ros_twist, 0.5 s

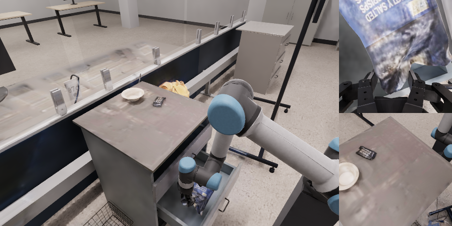R 500 201 506, -1 0 -100, -91 41 1, 49. Camera 204 724 1511, 49 -65 -59, -81 -59 -2

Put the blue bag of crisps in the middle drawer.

twist: {linear: {x: -0.006, y: -0.023, z: -0.084}, angular: {x: 0.00, y: 0.00, z: -0.05}}
gripper: {position: 0.049}
